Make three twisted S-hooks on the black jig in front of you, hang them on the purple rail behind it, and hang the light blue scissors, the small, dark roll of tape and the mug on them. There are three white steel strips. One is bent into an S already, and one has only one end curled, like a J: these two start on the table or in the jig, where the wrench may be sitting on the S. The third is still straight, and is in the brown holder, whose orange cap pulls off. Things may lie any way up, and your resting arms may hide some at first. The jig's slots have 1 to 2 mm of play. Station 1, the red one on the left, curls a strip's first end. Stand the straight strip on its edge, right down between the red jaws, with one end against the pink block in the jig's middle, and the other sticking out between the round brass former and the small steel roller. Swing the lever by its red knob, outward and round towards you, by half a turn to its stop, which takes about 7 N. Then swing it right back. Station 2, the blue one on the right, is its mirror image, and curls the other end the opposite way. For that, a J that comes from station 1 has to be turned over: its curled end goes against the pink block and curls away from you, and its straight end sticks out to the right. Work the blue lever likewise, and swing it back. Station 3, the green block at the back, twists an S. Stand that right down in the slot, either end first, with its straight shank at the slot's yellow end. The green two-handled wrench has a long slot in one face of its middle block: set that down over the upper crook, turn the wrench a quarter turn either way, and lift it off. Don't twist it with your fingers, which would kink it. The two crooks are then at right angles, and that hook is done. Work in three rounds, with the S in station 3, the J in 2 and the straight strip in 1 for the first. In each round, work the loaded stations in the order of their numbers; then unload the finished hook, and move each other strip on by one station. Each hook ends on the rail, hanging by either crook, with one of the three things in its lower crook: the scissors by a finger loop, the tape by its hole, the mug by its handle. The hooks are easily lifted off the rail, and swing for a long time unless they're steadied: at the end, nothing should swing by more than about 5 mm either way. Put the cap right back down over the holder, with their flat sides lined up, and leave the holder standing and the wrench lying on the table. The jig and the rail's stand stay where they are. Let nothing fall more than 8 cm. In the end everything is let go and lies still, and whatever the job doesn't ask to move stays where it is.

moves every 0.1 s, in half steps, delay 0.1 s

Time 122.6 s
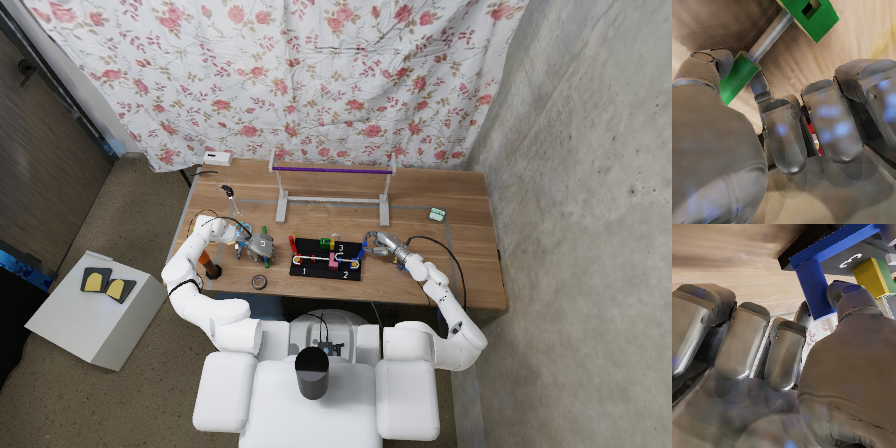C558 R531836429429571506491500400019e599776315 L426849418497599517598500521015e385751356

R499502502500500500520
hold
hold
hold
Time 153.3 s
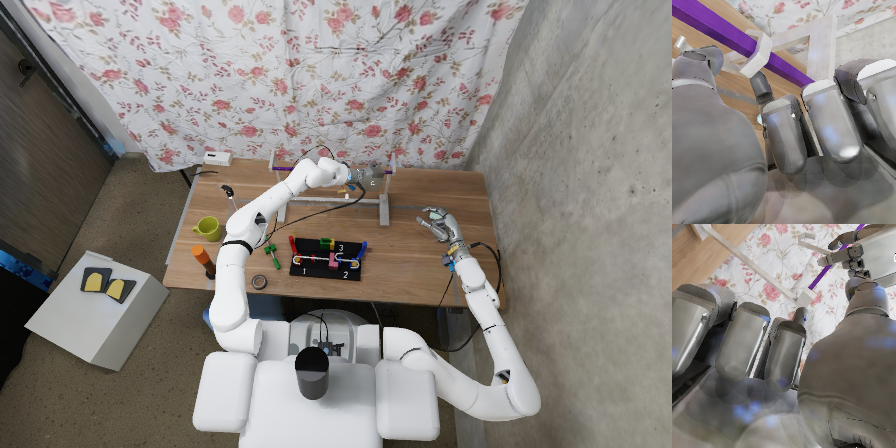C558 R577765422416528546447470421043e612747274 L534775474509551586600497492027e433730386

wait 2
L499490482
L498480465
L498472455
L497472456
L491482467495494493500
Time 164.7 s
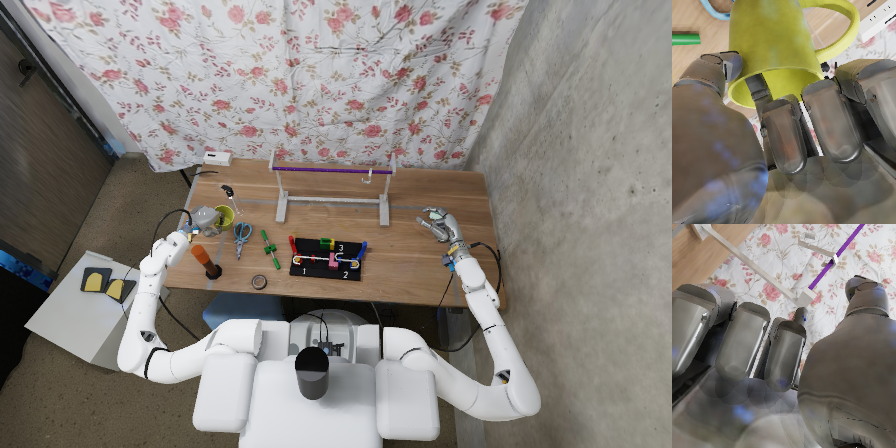C558 R577765422416528546447470421043e612747274 L389801433499596527507473596002e370753301

L577486503511520514500
L576492505511520514500
L576492510514520514500
L578490512514520514500
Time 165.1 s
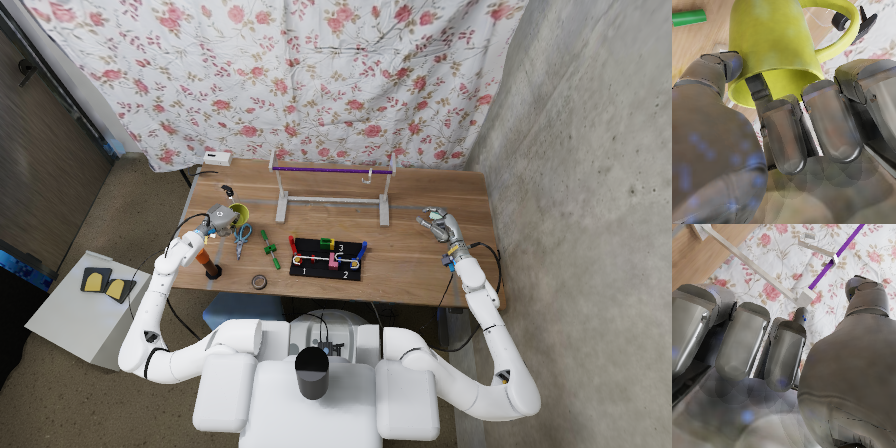C558 R577765422416528546447470421043e612747274 L403799434493593536522466591002e370754301

L548492508508512509500
L549492509509512508500
L558494514514516511500
L578494514513520513500
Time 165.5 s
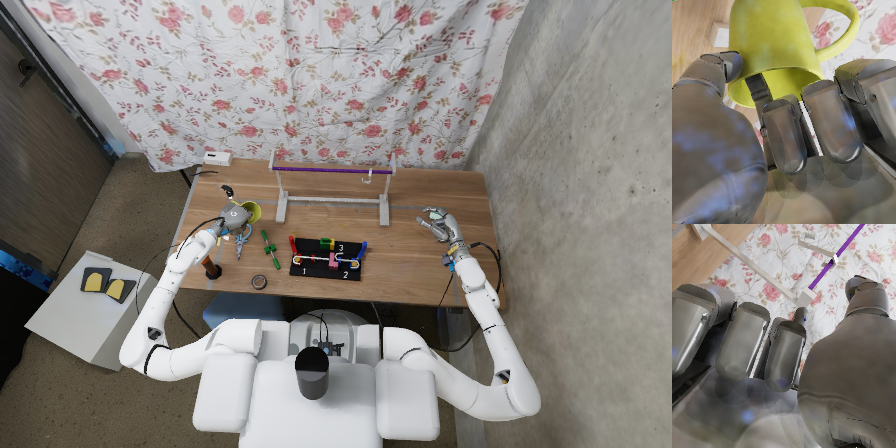C558 R577765422416528546447470421043e612747274 L415799436490589544534461586002e370754304

L577494516513520513500
L577492519516522513500
L573494518516520513500
L573494521516520515500
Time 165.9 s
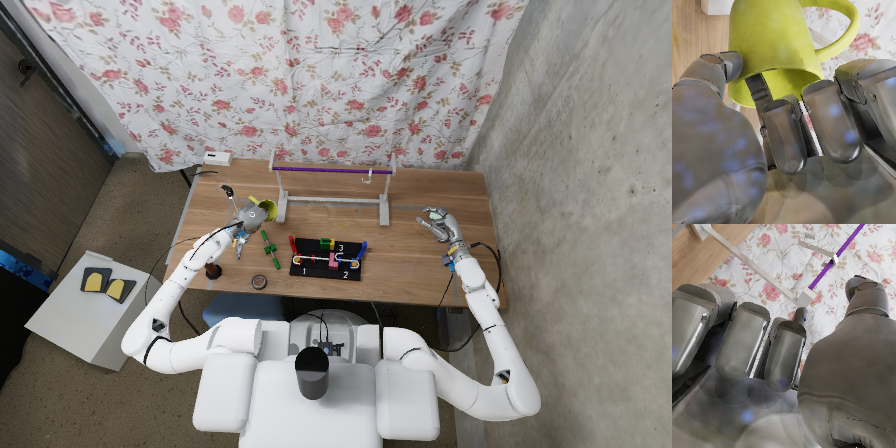C558 R577765422416528546447470421043e612747274 L429798439489583554549457576002e370753310

L575494522516522515500
L572494522516520513500e515524543
L570492525516520513500e520532542
L574492526515522510500
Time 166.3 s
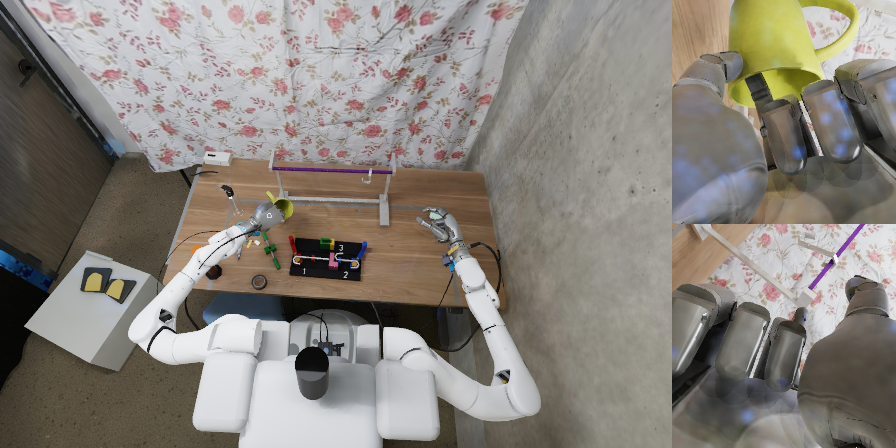C558 R577765422416528546447470421043e612747274 L443799442488576564564457563002e372755318

L567490526515520510500
L564492529514520511500
L569494530516522513500
L560492528515518510500
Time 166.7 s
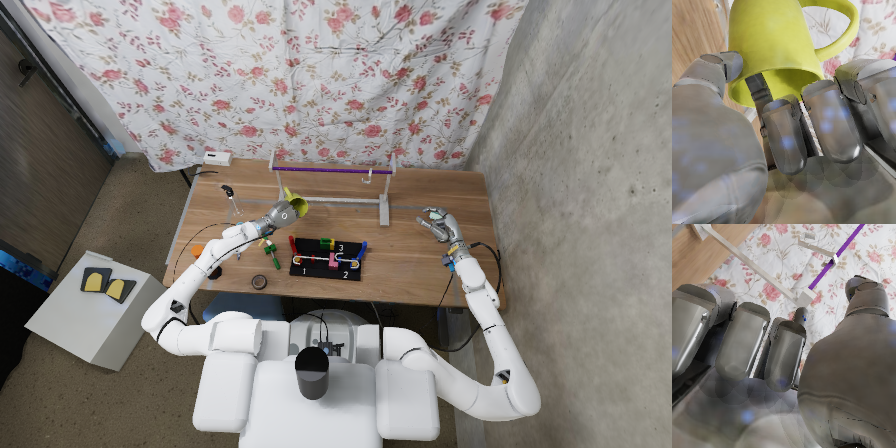C558 R577765422416528546447470421043e612747274 L456800446492568572576457549002e376760327

L560492528515520510500
L565496531517524514500
L553494527514518511500
L556492530514518511500
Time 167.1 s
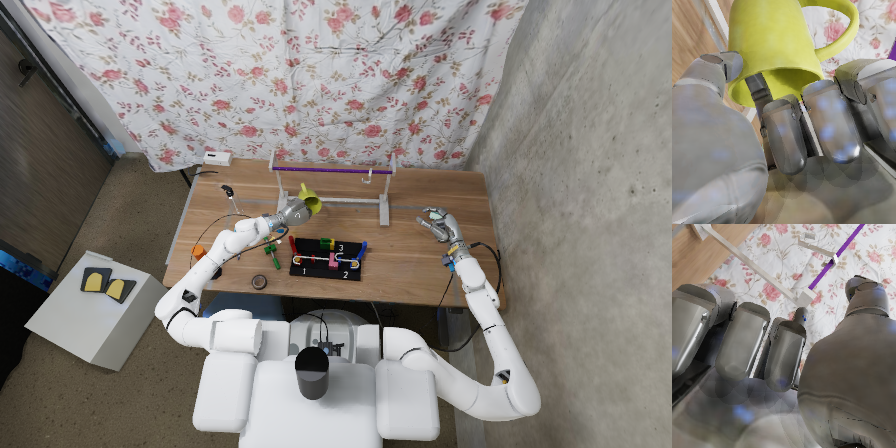C558 R577765422416528546447470421043e612747274 L468800451498560580586460532002e382764336

L560496533516524515500
L550496525512518510500
L547492530514518511500
L555498537517524517500
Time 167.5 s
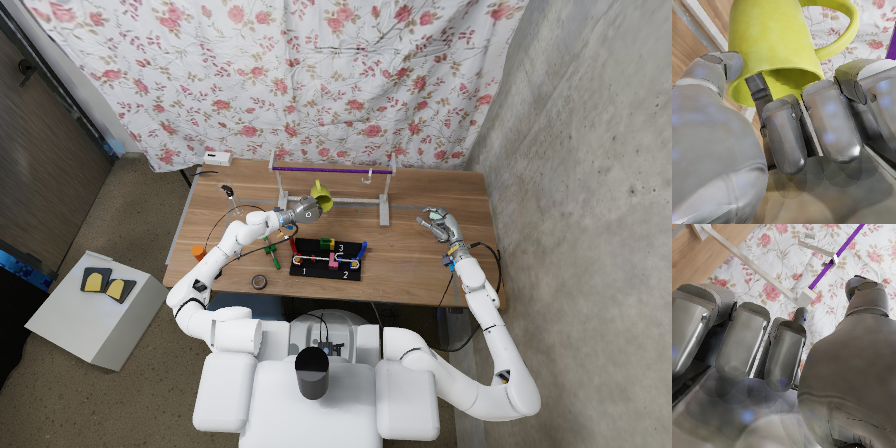C558 R577765422416528546447470421043e612747274 L478800456504552586593466516002e387764345

L541496525511518512500
L541492528511518512500
L547498538516524518500
L556498542518530519500
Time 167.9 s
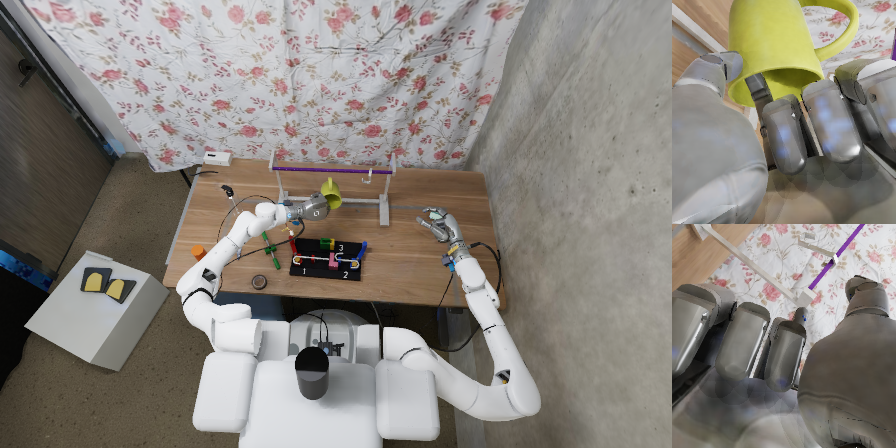C558 R577765422416528546447470421043e612747274 L487801461512544589597476498002e394763355

L550490543519528518500
L528490533513516513500
L523492529511514512500
L523496529511516514500
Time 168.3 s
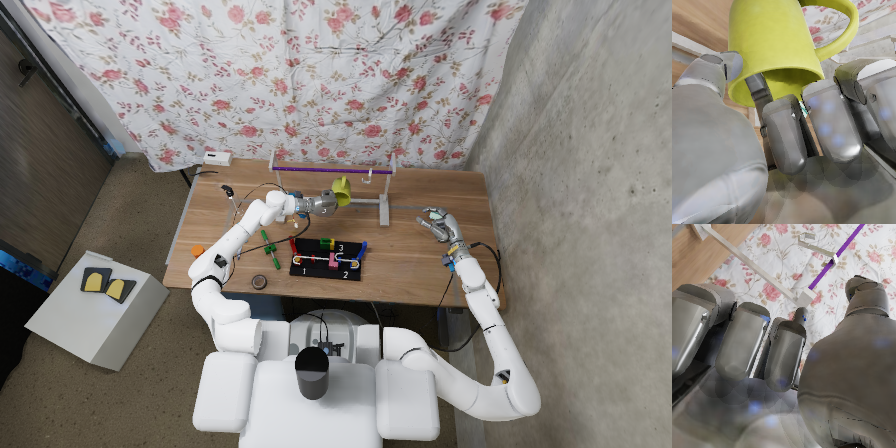C558 R577765422416528546447470421043e612747274 L495801468523537590597489480002e401759365

L523496529510516513500
L513492518508510506500
L509492515
L511496512
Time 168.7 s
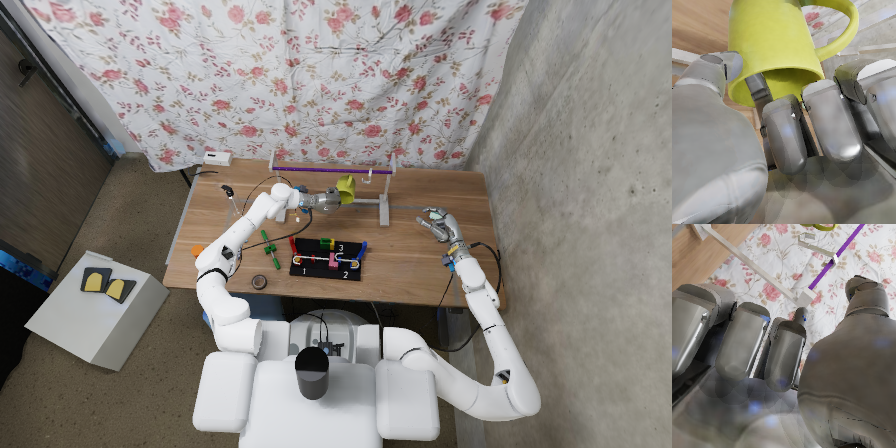C558 R577765422416528546447470421043e612747274 L499801472528533590596497471002e406756370

L515494510502502501500
L514492508e509482515
L511494509e507482513
L507494513502500504500
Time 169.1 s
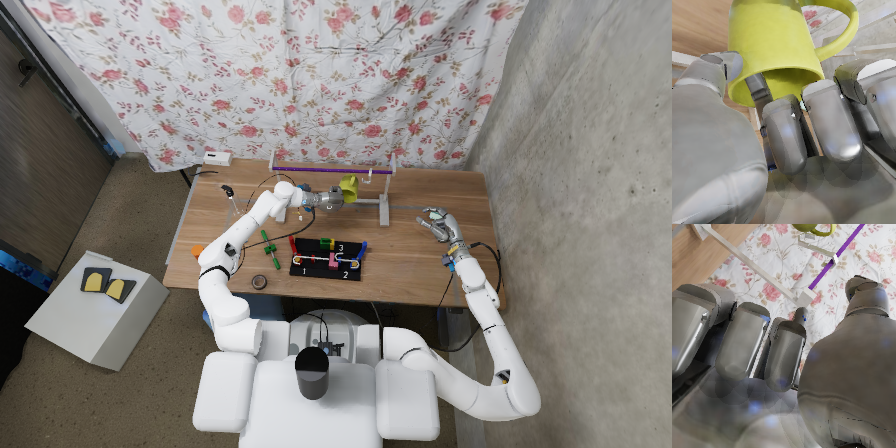C558 R577765422416528546447470421043e612747274 L502801473529533590595497470002e409754372

L506496512
L507494508
L499498504
L496500505
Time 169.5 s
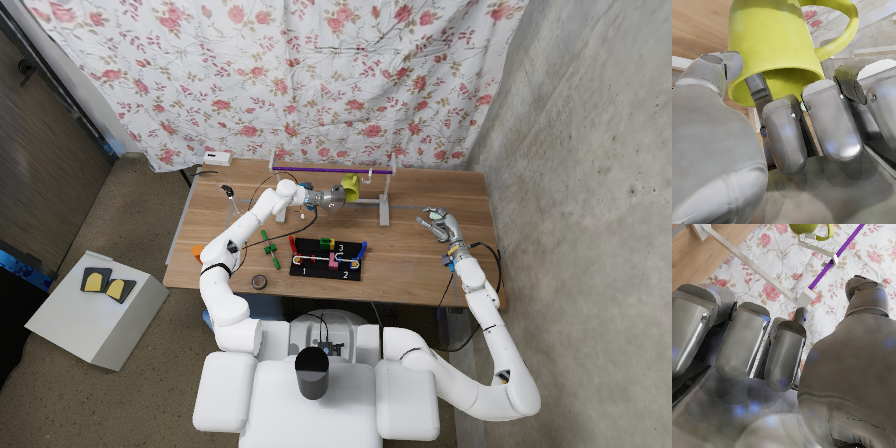C558 R577765422416528546447470421043e612747274 L504800474529533590595498470002e410753373

L496500505
L497498503
hold
hold
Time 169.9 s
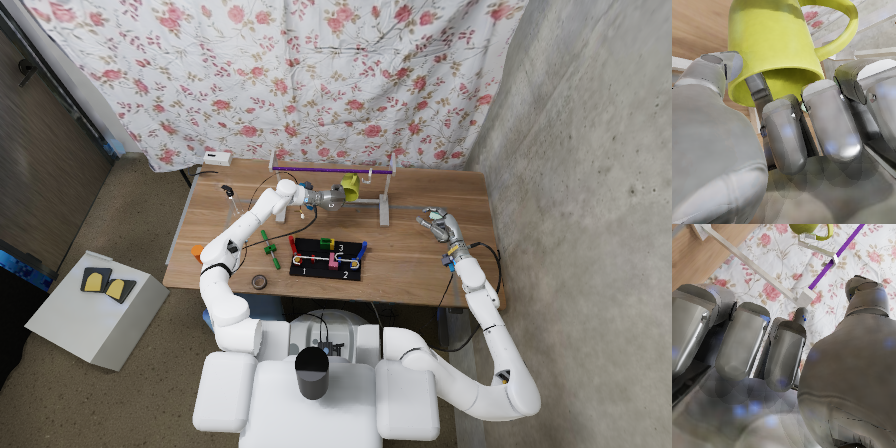C558 R577765422416528546447470421043e612747274 L504800474529533590595499470002e410753373

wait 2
L499500504503506500500
L501502506506510499500
L510504503504506501500
L521504496
L528502491496502502500
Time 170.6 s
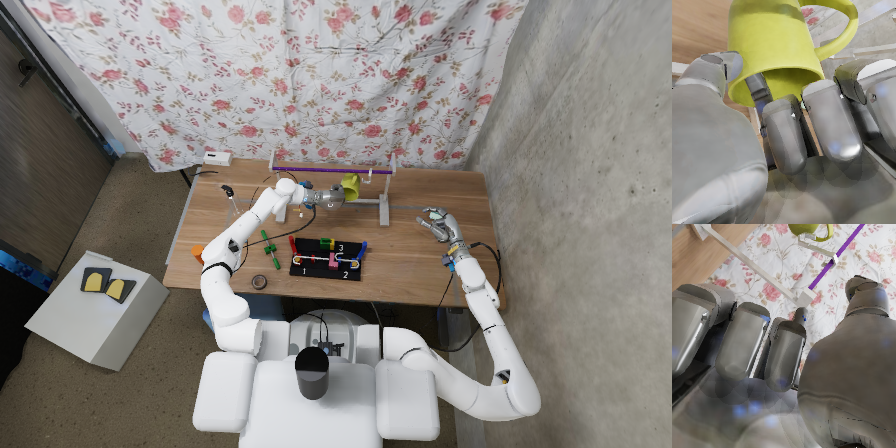C558 R577765422416528546447470421043e612747274 L504800475532531590594500466002e411752374

L526504490493500502500
L524504489492500504500
L524504489493502505500e513482513
L526502490495502503500e513480513
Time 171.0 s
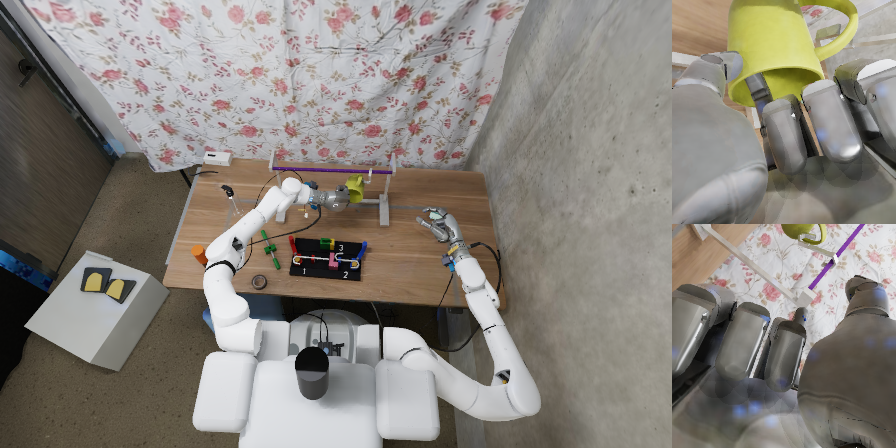C558 R577765422416528546447470421043e612747274 L509801473532535588594500466002e414751376

L522504492496500505500
L519510495497500497500
L520514498498502490500
L516522500498500486500
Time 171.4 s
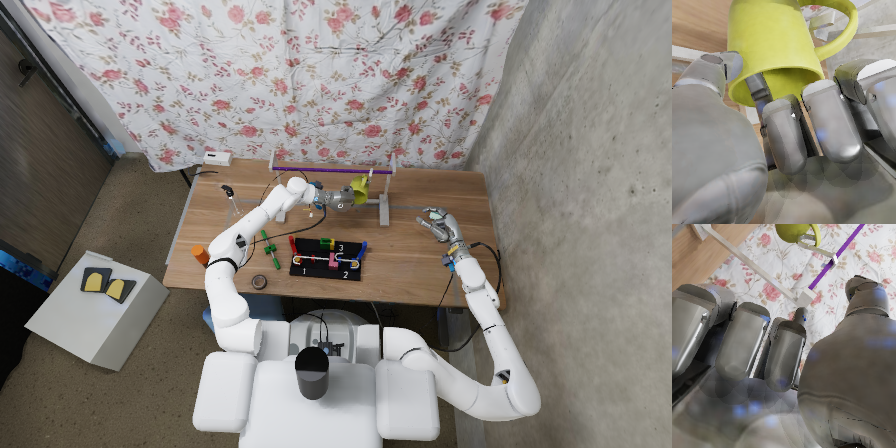C558 R577765422416528546447470421043e612747274 L513801472532537587594499466002e417750377

L514526501498500483500
L516528500498500483500
L513530500497500485500
L514528498494500485500
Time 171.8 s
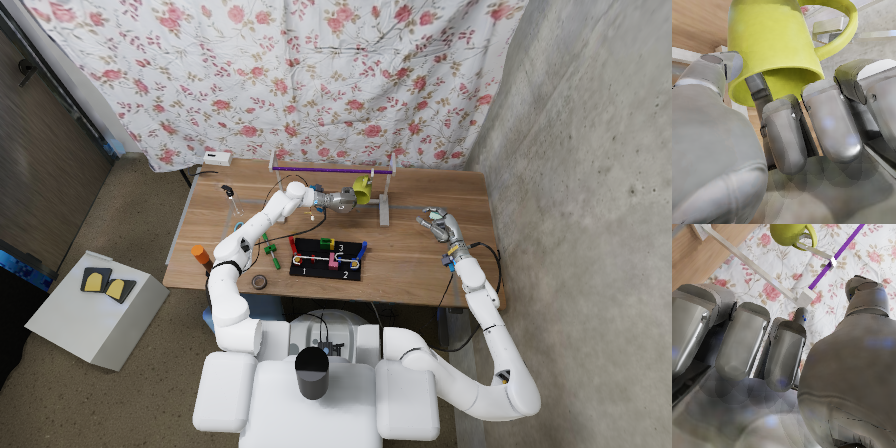C558 R577765422416528546447470421043e612747274 L516805473536533587593489465002e420754376

L514528498493500487500
L514526498493500489500e526504503
L511524499495500491500e525500504
L508520499497500495500
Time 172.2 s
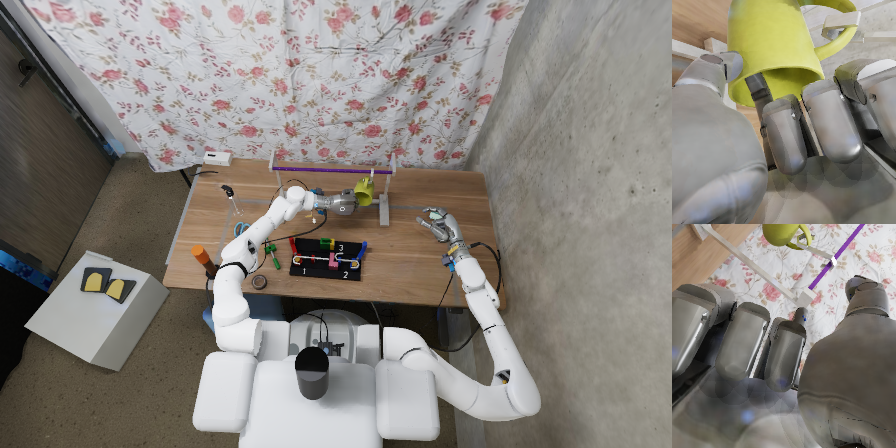C558 R577765422416528546447470421043e612747274 L519809474539533586592479466002e425756376

L505514497
L506510492498500496500
L503510490
L501512486
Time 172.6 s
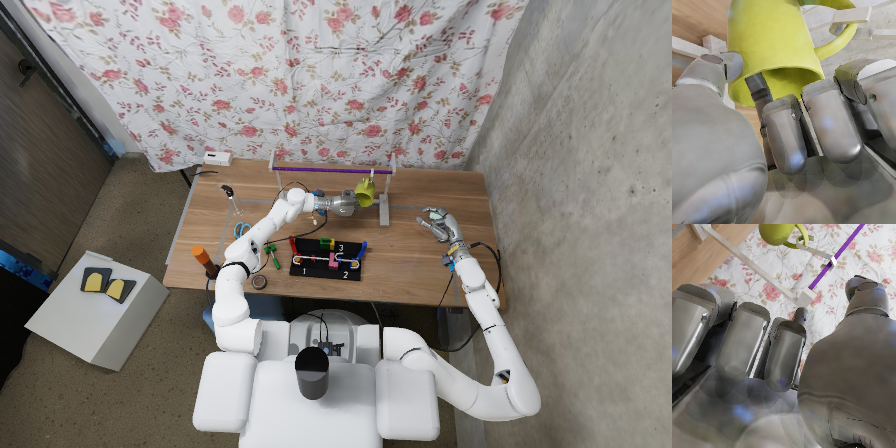C558 R577765422416528546447470421043e612747274 L520811473540532586591476467002e427757376

L500508487
L499510489
L499508492
L499506494e496494502
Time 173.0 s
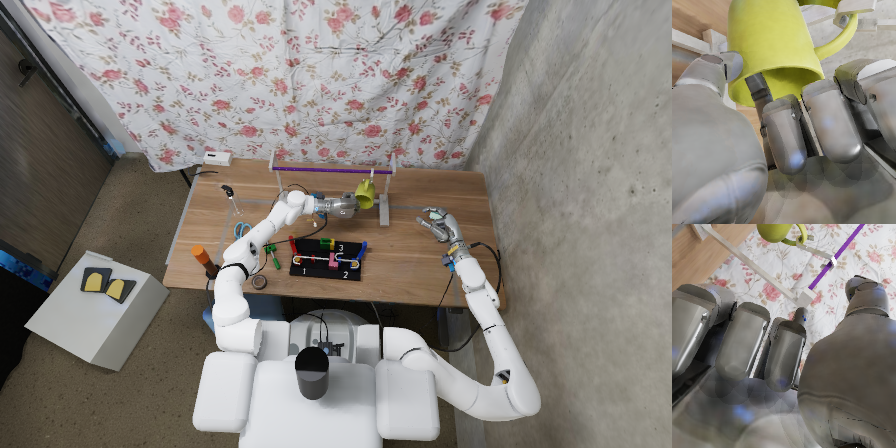C558 R577765422416528546447470421043e612747274 L520812472540532586591476466002e426758375

L500504497e499492504
L498504499
hold
hold
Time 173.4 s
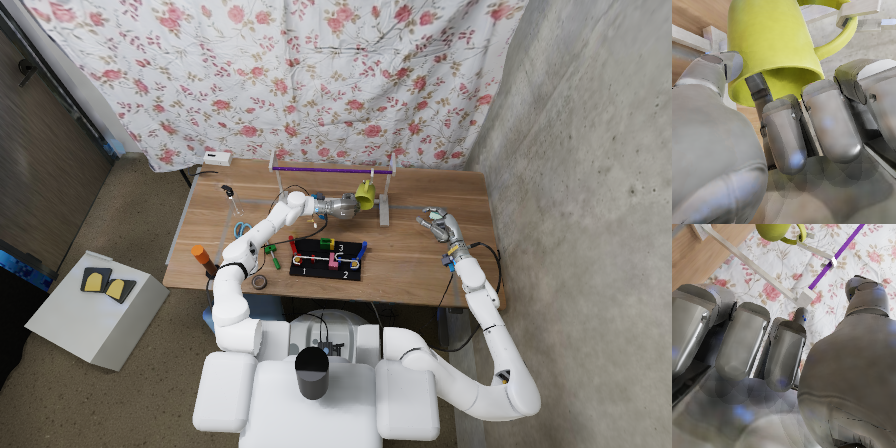C558 R577765422416528546447470421043e612747274 L520812471540533585591475467002e425757375

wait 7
L499500502500500500514
L499500502500500500509
hold
hold
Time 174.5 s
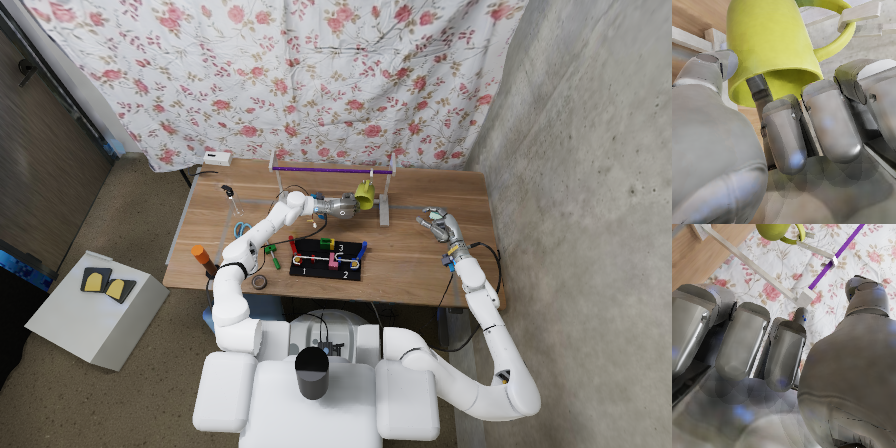C558 R577765422416528546447470421043e612747274 L520812471540533586591475467008e425757375

hold
hold
L501500498500500500522
L500500500500500500522
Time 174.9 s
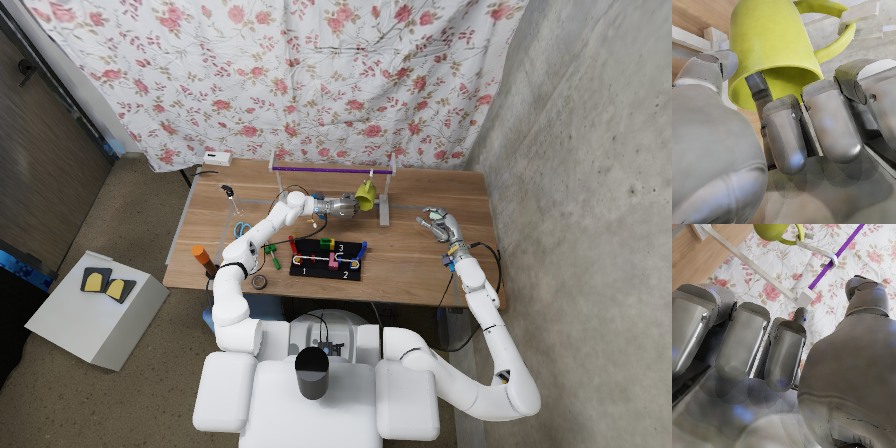C558 R577765422416528546447470421043e612747274 L520812471540533586591475467012e425757375

L500500500500500500510
hold
hold
hold
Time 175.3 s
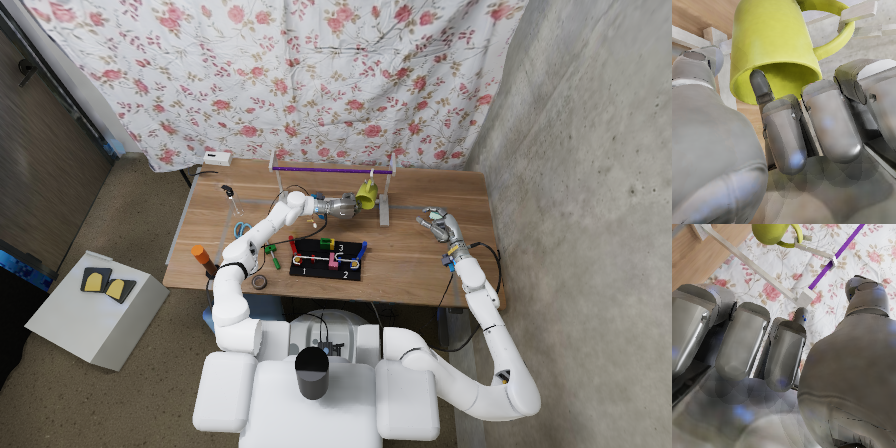C558 R577765422416528546447470421043e612747274 L520812471540533586591475467027e425757375

hold
L491494482
L484488466
L477486456
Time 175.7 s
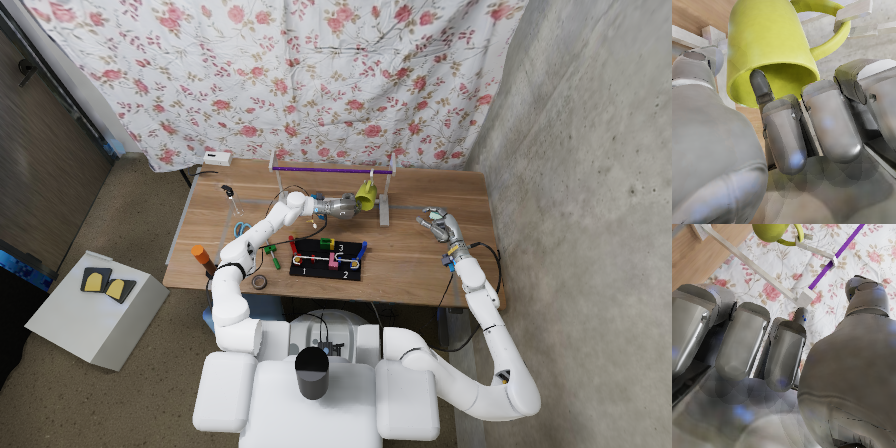C558 R577765422416528546447470421043e612747274 L520811469540532586591475467027e422757374

L478488454
L485494465493496497500
L490500477485490493500
L492504478479482488500
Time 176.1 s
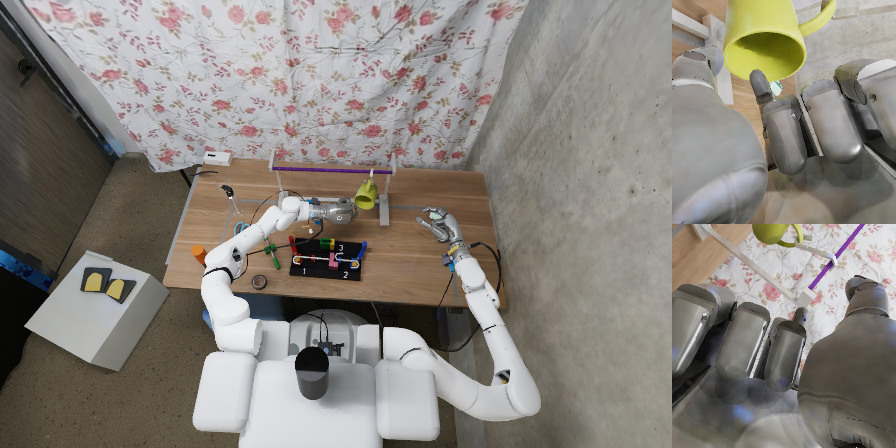C558 R577765422416528546447470421043e612747274 L516809462539535585591473470027e411759370

L492504475476478486500
L490510464471476485500
L490512461471476485500
L490516458471478485500
